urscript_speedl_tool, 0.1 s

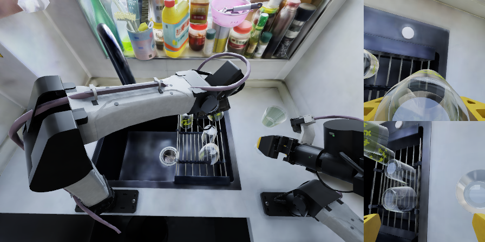R 280 440 176, -37 71 59, 90 44 4, 86. L 106 430 323, 26 80 54, 93 -36 9, 57. Camera 584, 0 86 51, 100 0 0

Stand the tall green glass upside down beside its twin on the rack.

speedl(in_tool([-0.006, 0.044, 0.004, -0.25, 0.00, -0.25]), a=5) # right
rq_move(21) # right
speedl(in_tool([-0.014, -0.023, 0.042, 0.25, 0.00, 0.23]), a=5) # left
rq_move(142) # left
